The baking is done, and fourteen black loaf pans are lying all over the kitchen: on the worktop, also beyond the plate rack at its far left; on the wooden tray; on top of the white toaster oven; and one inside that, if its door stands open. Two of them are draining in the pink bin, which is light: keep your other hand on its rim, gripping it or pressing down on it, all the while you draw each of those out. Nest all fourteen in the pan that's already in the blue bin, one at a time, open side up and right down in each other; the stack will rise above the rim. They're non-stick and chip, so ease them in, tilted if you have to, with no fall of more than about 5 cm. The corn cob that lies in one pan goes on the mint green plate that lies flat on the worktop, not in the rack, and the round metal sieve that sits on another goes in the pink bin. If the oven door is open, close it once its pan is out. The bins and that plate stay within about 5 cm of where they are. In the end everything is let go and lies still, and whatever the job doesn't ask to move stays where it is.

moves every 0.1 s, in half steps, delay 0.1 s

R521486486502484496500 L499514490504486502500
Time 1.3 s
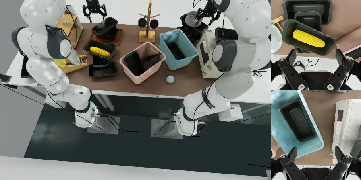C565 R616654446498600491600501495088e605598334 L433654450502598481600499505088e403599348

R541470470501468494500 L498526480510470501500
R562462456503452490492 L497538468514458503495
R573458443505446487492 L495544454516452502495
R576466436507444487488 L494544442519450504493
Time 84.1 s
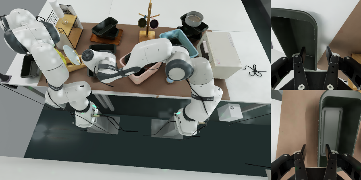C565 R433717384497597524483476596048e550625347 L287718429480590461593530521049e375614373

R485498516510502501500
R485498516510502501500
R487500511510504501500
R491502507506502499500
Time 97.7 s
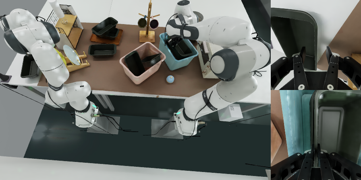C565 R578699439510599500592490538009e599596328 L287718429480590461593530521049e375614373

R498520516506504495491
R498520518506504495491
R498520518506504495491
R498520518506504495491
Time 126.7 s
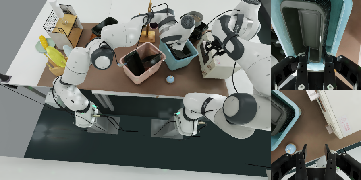C565 R626672395500600500587500451044e602602278 L577683429516589542414534462030e452629364

L423452429476462496500
L416464426473458495500
L408480425473454495505
L402490423473452493505
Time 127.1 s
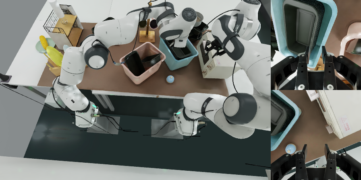C565 R626672395500600500587500451044e602602278 L570674421513592537424533444030e447622360

L400500421473452493506
L398504420475452490500
R474500503498504496500 L400504419477452488500
R444500507495506490500 L402504421481452486500
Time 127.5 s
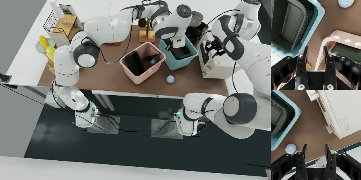C565 R626672395500600500587500451044e602602278 L560673412511595528443529423036e438613356

R419500512493510487500 L402504421482450484500
R403500514490510485500 L402506421484450481500
R399500512488512485500 L402506423484450481505
R399498512487512487500 L400504423486450479505
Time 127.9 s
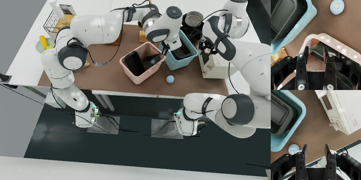C565 R616672397507600498585493448044e601601280 L550673402513597522466526410036e427605348

R399498512487512489500 L400504425488450479505
R397500514485514491500 L402502427492450479500
R395500512485514491500 L401502429494450477500
R395502512485514491500 L403502429496450476500
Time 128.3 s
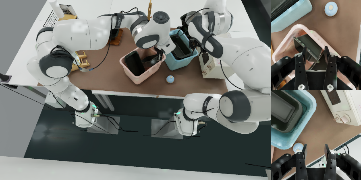C565 R603671399516598493581483444044e599599286 L540673392519596520492522403041e416598335

R393500513485514491500 L401500431498448476500
R393500511485514493500 L401500433498448476500
R393500511483514494500 L403498433499448474505
R393500511483514494500 L407498431501450474505
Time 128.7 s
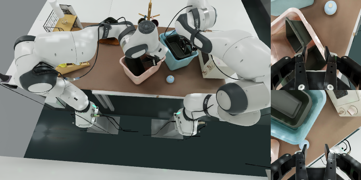C565 R589671401523597487576474441044e597597295 L529674383524594524519520404042e405597319

R393500511483514494500 L409500429503450474506
R391502511483514494500 L411502428505450473500
R391500511483516492500 L413512430507452473500
R393500511483516492500 L413524434510452475500
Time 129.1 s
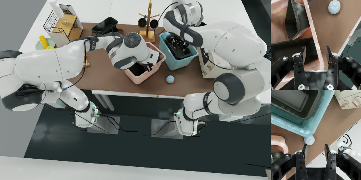C565 R575671404527594481571467438044e595595306 L519674374528591532545517412048e394600303

R395498510481514492500 L429548451508462479500
R397498512481514490500 L447566467506472483500
R399498514481514490500 L469576489503484490500
R399496518483512488500 L484580504501490494500
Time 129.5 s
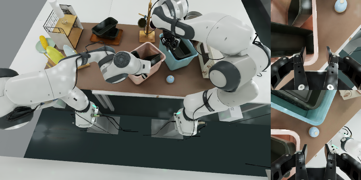C565 R560672405530591473565459436044e593596321 L510681367529586541561516422048e386605290

R401496520483512486500 L497570512500494496500
R404498522484510485500 L508562515
R411508519484510485500 L516554515
R421516518487508487500 L519546512494498499500
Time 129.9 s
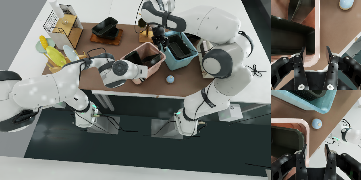C565 R543672407534587463558450436044e590601339 L509691369530585544564517425048e388606289

R439516514489506489500 L519538510494500499500
R462520506491504493500 L517532508494500499500
R482520500495504494500 L515526505
R495516494 L513522505
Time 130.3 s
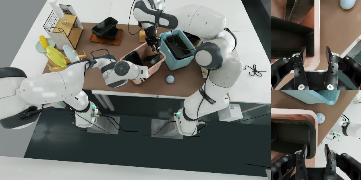C565 R536678409535584458554445437044e586606350 L510696371530585543564515425048e392604291

R499512492 L510520503
R499512490 L510518503
R499514490 L510516503
R499520488 L509516505
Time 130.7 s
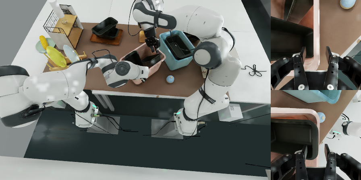C565 R536679408535583457553444437044e586607352 L511697371530585542564515424048e394604292

R499516490 L508514503
R499512490 L508514503
R499508492 L508514503
R499504492 L508512503
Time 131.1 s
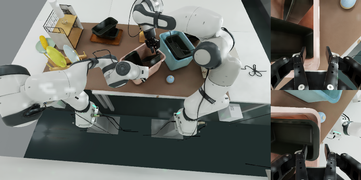C565 R536681408536583457553444437044e586607352 L511698372530585542564515424048e395603292

R499504492 L506512503498498500460
R499504492 L506512501498498500460
R501504492 L506512501498500500460
R503500494 L508510501498500500470
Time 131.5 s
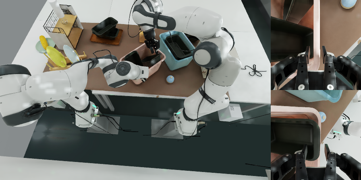C565 R535682408536583457553444437044e586607351 L511698372530585542564515425015e395603293

R506498497 L506510501498500500485
R508496499 L506512501498500500486
R508494499 L506512501498500500486
R506496499 L506512501
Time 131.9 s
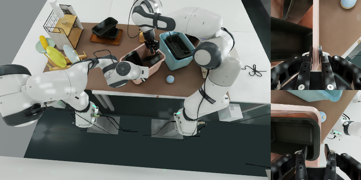C565 R535682407536583457553444437044e586607351 L512698372530585542564515425014e395603293

R504498502 L506512501
R502500502 L504512500
L502512500
L502512500
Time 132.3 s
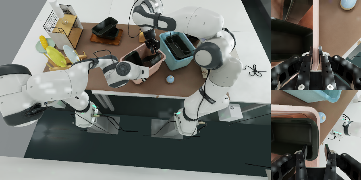C565 R536681407536583458553444436044e586606350 L512698372531585543564514425014e396603293

L502512500
L502512500
R505518493 L502512498
R513534485 L502512500
R520546478500500502500 L502512498
R525550471 L502512498
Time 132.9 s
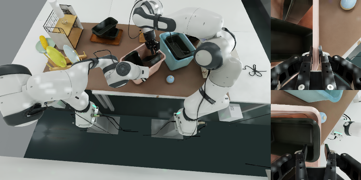C565 R536684407536583458553444436044e586606350 L512698372531585543564514425014e396603293

R527544467 L502512498
R525540465 L502512498
R515524470 L502512498
R508512477499500506500 L502512498
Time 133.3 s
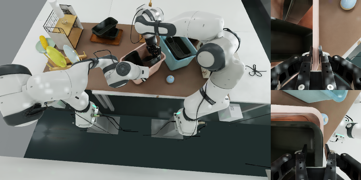C565 R540692404538583459552444435044e588604347 L512698372531585543564514425014e396603293

R500500484499500508500 L502512498
R497496488497500508500 L502512498
R495494488497502508460 L502512498
R493496489495502507460 L502512498
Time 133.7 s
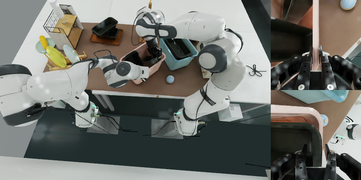C565 R541694403538584460553445435043e588603344 L512698372531585543564514425014e396603293

R493496491497502506460 L502512498
R495498494496502504475 L502512498
R498500496498502504482 L502512498
R498500496498502502481 L502512498
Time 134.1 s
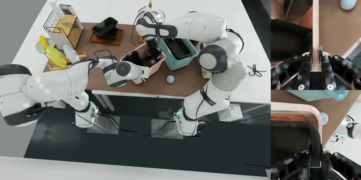C565 R541693402536584459554446435018e588603344 L512698372531585543564514425014e396603293

R498478498498500500481 L502512498
R496454500 L502512498
R498430502 L502512498
R498408502500500500490 L502512498
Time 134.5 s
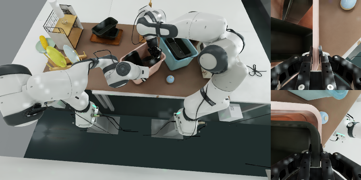C565 R541692401534584459554446435018e589602343 L512698372531585543564514425014e396603293

R502398496502500502490 L502512498
R507396489504500504490 L502512498
R520400476509500505490 L502512498
R529404467511500507490 L502512498
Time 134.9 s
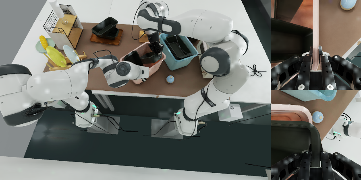C565 R541680400533586460555448435018e589600338 L512698372531585543564514425014e396603293

R540410458513500509490 L502512498
R549416449515500511490 L502512498
R555420442521500514490 L502512498
R554422440526502518490 L502512498
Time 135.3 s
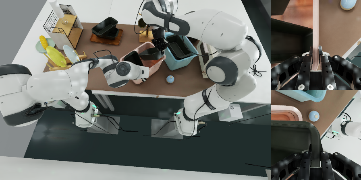C565 R545667396527590466559456432018e592597324 L512698372531585543564514425014e396603293

R551422447532502521490 L502512498
R546420453537502525490 L502512498
R545420471534502521490 L502512498
R545418486530504519490 L502512498
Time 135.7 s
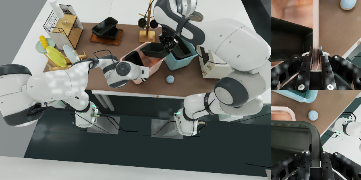C565 R551654388516596478562473427018e595596302 L512698372531585543564514425014e396603293

R554448513526508516490 L500512498
R562478538521512514490 L500512498
R568512556517516510490 L500512498
R570532561513516509490 L500512498
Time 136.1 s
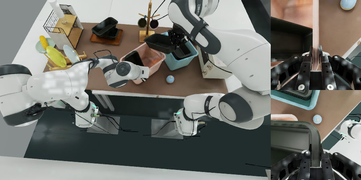C565 R560646389506599492561490422018e598598288 L512698372531585543564514425014e396603293

R570540559513516509490 L500512498
R570540557513516507490 L500512498
R570536553515514507490 L500512498
R569534551517514506490 L500512498
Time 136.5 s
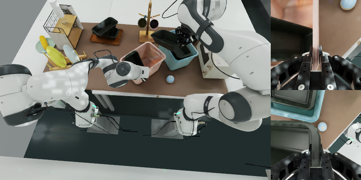C565 R570653398500600497555498416018e599599287 L512698372531585543564514425014e396603293

R569532551517514506490 L500512498
R569532551517514504490 L500512498
R569532551517514504490 L500512498
R568532554517514504490 L500512498
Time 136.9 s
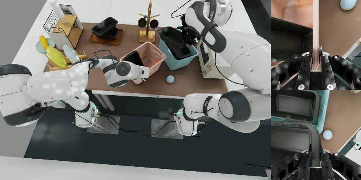C565 R581659406496600505548507413018e599599285 L512698372531585543564514425014e396603293

R546520538512510503490 L500512498
R542518534512510501490 L500512498
R535514533510508501490 L500512498
R536514535512508501490 L500512498
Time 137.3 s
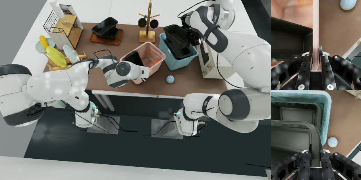C565 R590664412494599512542513410018e599599286 L512698372531585543564514425014e396603293

R527508526508504501490 L500512498
R522506524506504501490 L500512498
R518502522506504501490 L500512498
R516502524506504501490 L500512498
